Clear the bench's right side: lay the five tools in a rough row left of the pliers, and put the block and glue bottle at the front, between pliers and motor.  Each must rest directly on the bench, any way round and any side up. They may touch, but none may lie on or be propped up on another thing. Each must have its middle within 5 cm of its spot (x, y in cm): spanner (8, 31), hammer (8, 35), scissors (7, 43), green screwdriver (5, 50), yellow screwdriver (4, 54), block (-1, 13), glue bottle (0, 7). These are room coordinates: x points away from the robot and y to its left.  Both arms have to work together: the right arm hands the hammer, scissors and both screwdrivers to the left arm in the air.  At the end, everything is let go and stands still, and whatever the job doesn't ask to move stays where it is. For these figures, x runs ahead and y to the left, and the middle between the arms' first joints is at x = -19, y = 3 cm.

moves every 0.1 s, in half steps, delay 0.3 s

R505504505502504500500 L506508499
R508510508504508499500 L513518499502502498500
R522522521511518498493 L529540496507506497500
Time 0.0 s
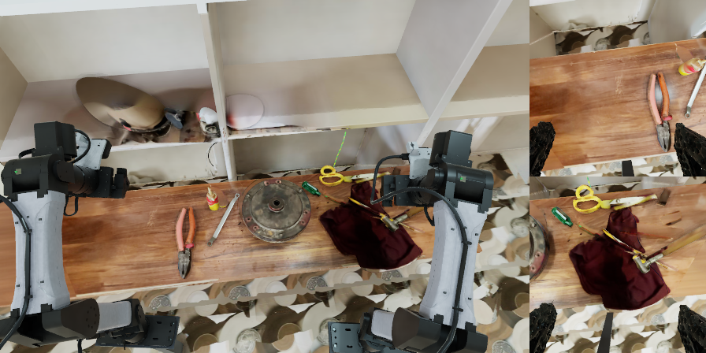C557 R579669348500589545600500499094 L404666354499588548600503497094

R534528530519528496493 L544548493513506497500
R550532544532542495492 L563562493521510496500
R563528557541554491495 L572570499528510494500
R575528570550562488494 L578584507530510492500
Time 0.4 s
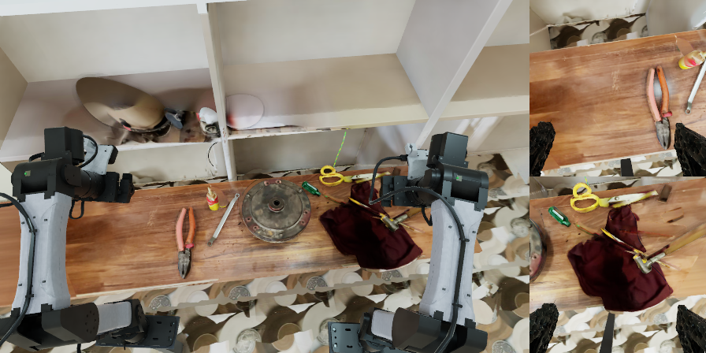C557 R580673350500590544600502496090 L407673353502589545600501494094

R585526580554568487500 L581586514532508493500
R588524583556570486494 L584580527535506491484
R590514585561572485495 L584574535537504490484
R589510587561572485494 L588554554537502488473
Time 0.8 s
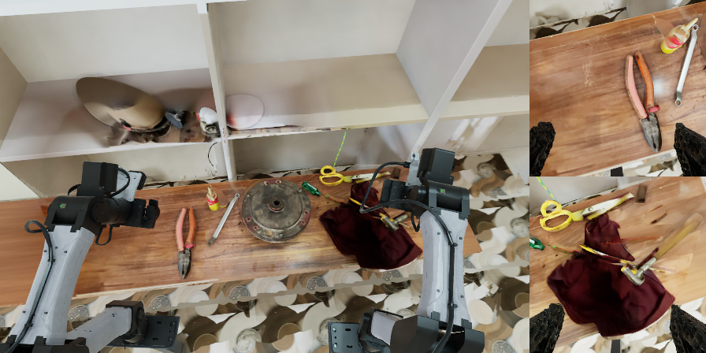C557 R587686355513586550596501473082 L420690347510587548599499483094

R587514589561570485500 L595540570540502486481
R585524586556570486500 L604518595540502484472
R583528580554568487500 L611510608538504484481
R575526561545560489500 L615500617536504483481
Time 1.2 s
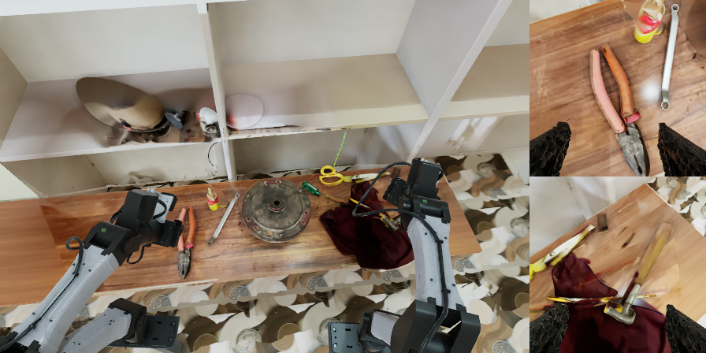C557 R599697365536574557582503443074 L435708347517583553596498473065

R566526545539554492500 L617494618536504483490
R553534520523540497500 L606494605532504485494
R543546501510530500500 L597486597530506484500
R532550485499520504500 L577482578525504487500
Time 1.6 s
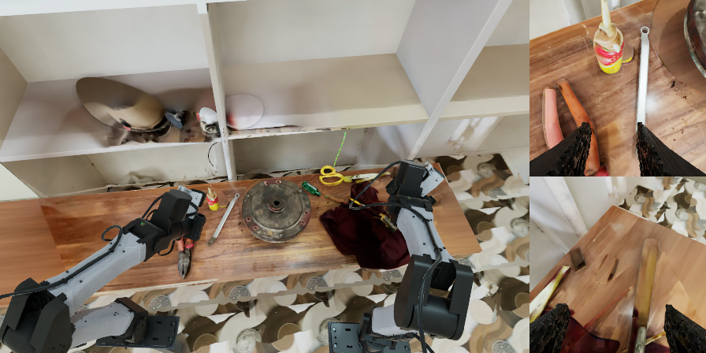C557 R609708375555564554563511423074 L452718358523578558594498466036

R527552477492514507500 L560486560519504490500
R524542477491510504500 L540486540514502493500
R516534481493506505500 L527488528509500496500
R509524488495504503500 L520482523509500496500
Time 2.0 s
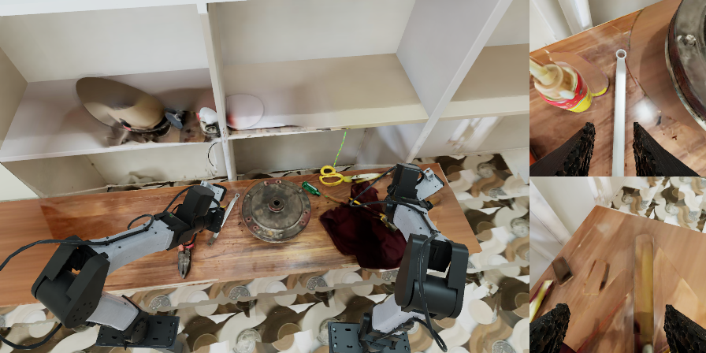C557 R613716376560564548553514416074 L464725367528574561592497461032

R506518493 L518478522509500496500
R505512497 L518476522509500496500
R503512497 L518476522509500496500
R503510497 L516476522509498496500
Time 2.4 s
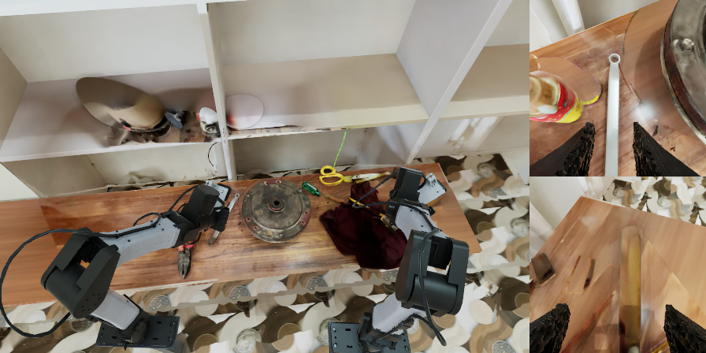C557 R615720373560566545550512414074 L466727369528574561592497461032

R505510497 L516478520509498496500
R505510497 L514478519509500496500
R503510497 L514478519509498496500
R503510497 L514478519509498496500
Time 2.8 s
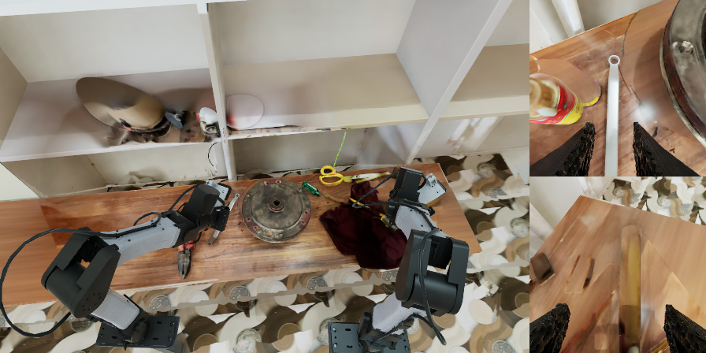C557 R615720373560566544550512414074 L467726369529574561592497460032

R505510497 L514478519509498496500
R503510497 L514478519509498496500
R505510497 L514478521509498496500
R505510497 L510480519509498496500
R503510497 L505486513507498497500
R505510497 L502492509
R505510497 L503492507
R503510497 L503494507
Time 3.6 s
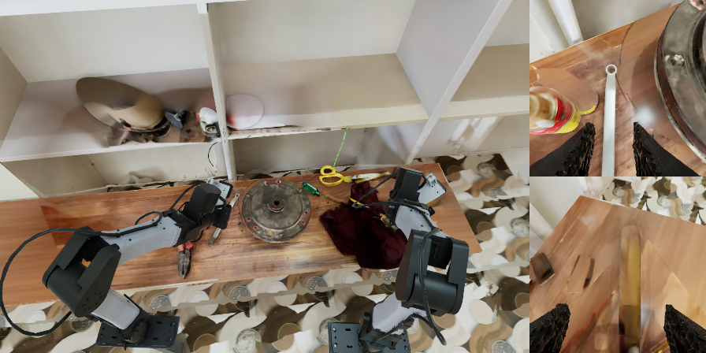C557 R615720373560566544550512414074 L468725371530572563592497460032

R505510497 L503494507
R505510497 L503494507
R503510497 L503494505
R505510497 L503494505
R505510497 L503494505
R505510497 L501494504
R505510497 L501494504
R503510497 L501494504
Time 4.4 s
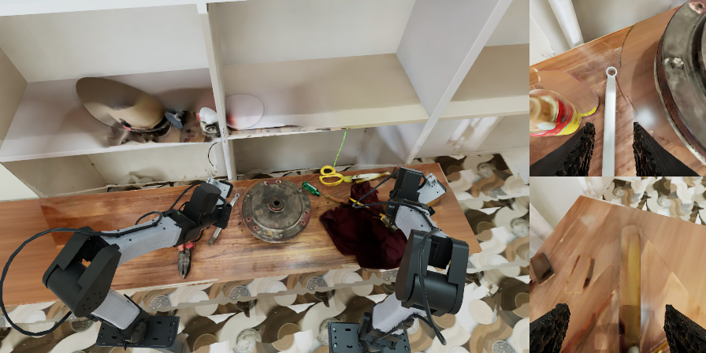C557 R615720373560566544550512414074 L468724371529571564592497461032

R503508497 L501494504
R502504498 L501494504
R502504498 L503494505
L503494505
R502502498 L502496502
R502502498
hold
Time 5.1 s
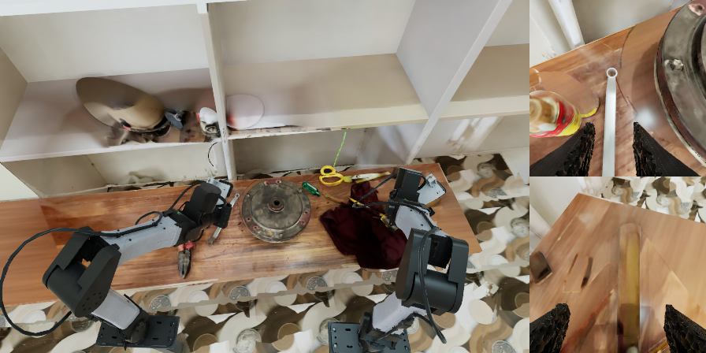C557 R616721373560567544550511414074 L468724371529571564592497461032

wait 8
R500508498498500502500 L498508500498500502500
R499516496493502503500 L498516498495500503500
R500532492489502504500 L495536493488500508500
R499544487483504504500 L492552490483500511500
R498552483480504506500 L488562487481500514500
R496554481478504505500 L485570482478500516500
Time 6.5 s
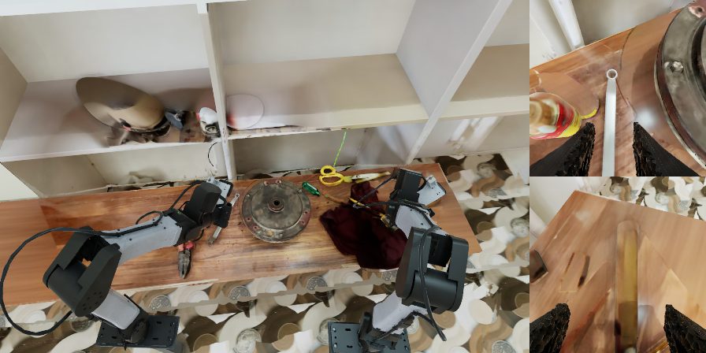C557 R616723372560568542549511413074 L468724371529571564592497461032

R498546481480502506500 L484564480481500514500
R498540483481502504500 L482560480481500514500
R499526487485502503500 L484546480483500511500
R498518489487502501500 L485538482486500509500
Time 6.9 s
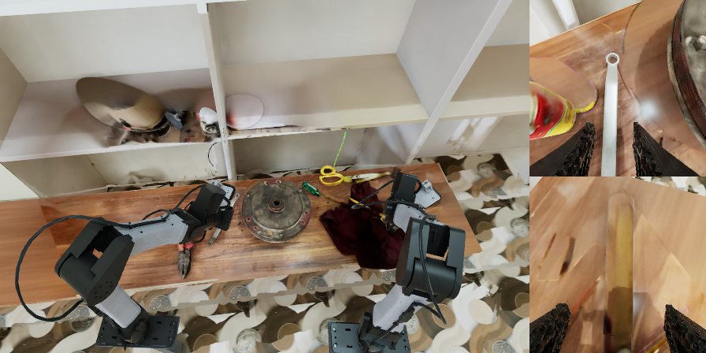C557 R615732371558573536548505412074 L468732371526577559592499461032

R499506494492500500500 L487526483488500508500
L487520485490500506500
R500496498496500499460 L487518485490500506468
R500496498496500499460 L487518485490500506468
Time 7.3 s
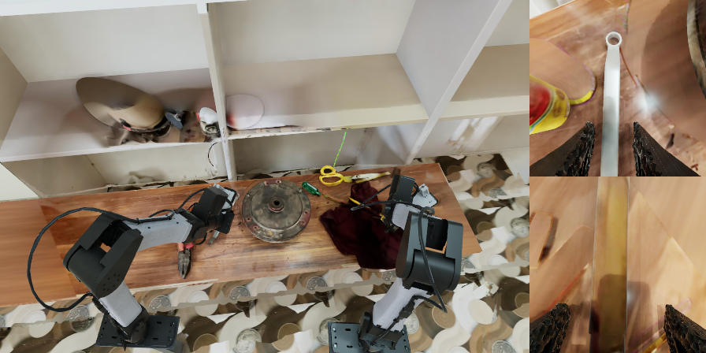C557 R615737369557576531547501412074 L467737370523580556592500461032

R500496498494500499460 L487518485490500506488
R500496498494500499465 L487518485490500506488
R501496496494500499474 L487518485490500506488
R501496496494500499476 L489518485490500506490
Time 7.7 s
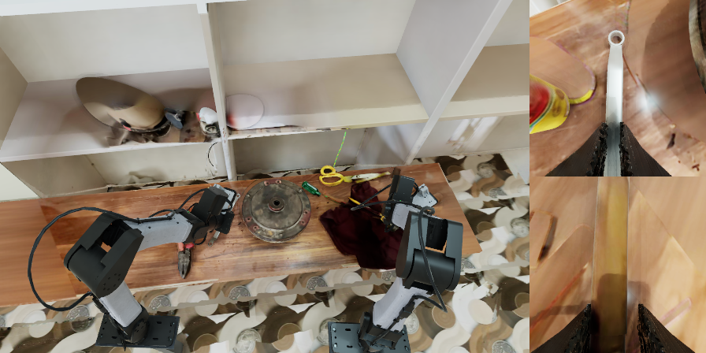C557 R615737369557576531547501412030 L467737370523580556592500461012

R501496496494500499476 L489518485490500506490
R501496496494500499476 L489518485490500506490
R500492498496500499490 L490512488493500505490
R502486498498500498490 L490506488495500503490
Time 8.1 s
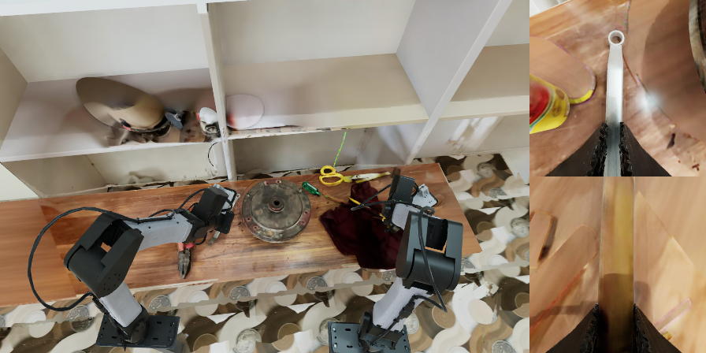C557 R615737369557576531547501412024 L467737370523580555592500461012

R502488498 L490506488
R500488498 L490506488
R500488498 L490506488495500503490
R502488498 L490506488
R502488498 L492506490
R502488498 L492506488
R502488498 L494504490
R502488498 L494504490
R502488498 L492504490
R502488498 L494504490
R500488498 L494504490
R502488498 L494504490
R502488500 L492504490
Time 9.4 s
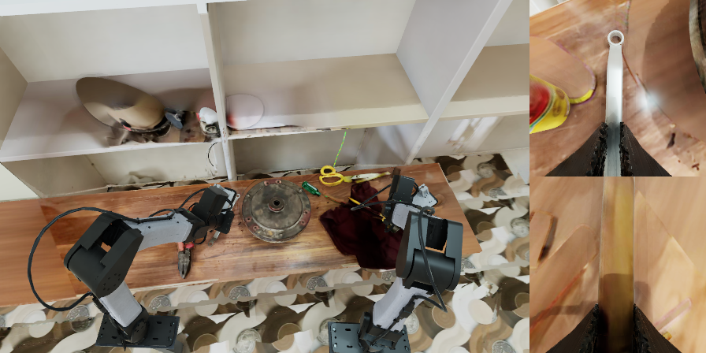C557 R615737369557576531547501412024 L467737370523580555592500461012

R502488500 L492504490
R500488500 L494504490
R502488502 L494504490
R502478502 L493502486
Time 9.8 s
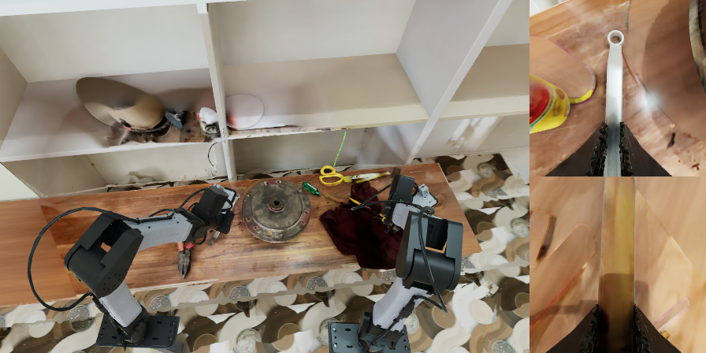C557 R615737369557576531547500412024 L467737370523580555592500461012

R501468504 L490500481
R502442500500500498490 L483490468
R500416498 L477480456495500503490
R489386494505496497490 L463460443
R480362498511492494490 L458440438
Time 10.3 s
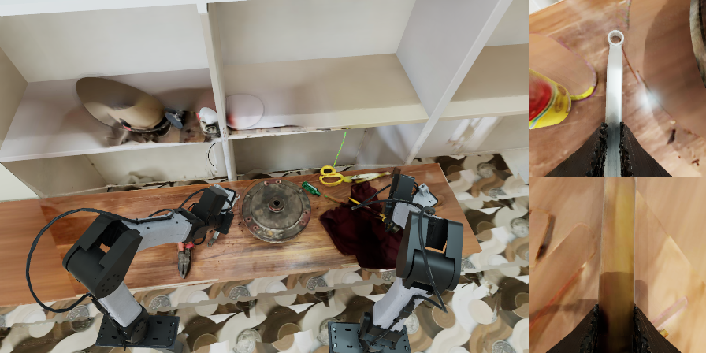C557 R615736368557577529547498412024 L467737369522581554592501461012

R453362498514484491490 L445418435
R428374494515476489490 L435410432
R391400494513466488490 L419420431
R375416493513462487490 L407436428498500500490
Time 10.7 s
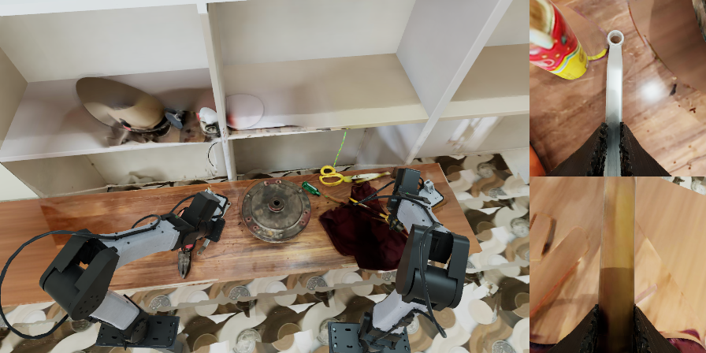C557 R613725364556579527548496412024 L460731360520583551592502461012

R368434487514460485490 L407462439496492501490
R369446481512462484490 L417478449496488501490
R371448482514464485490 L430504474496476501490
R374444485516466485490 L439516497498464500490
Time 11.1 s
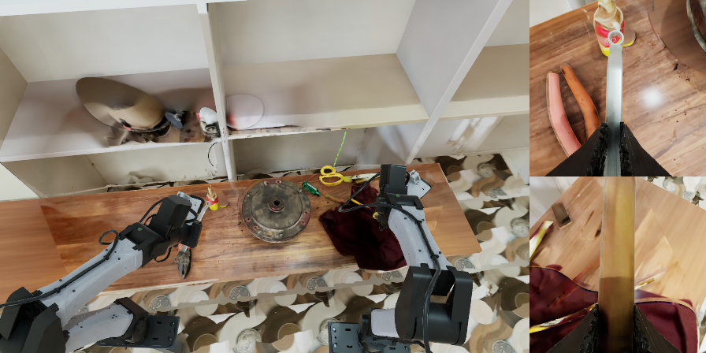C557 R595710363551576541564499423024 L446716350519580556594501467012

R374442485519468486490 L448532523502456498490
R376438487519468486490 L445540543507448497490
R373434493523470489490 L447550556511452496490
R371426498526470491490 L452548569517458496490
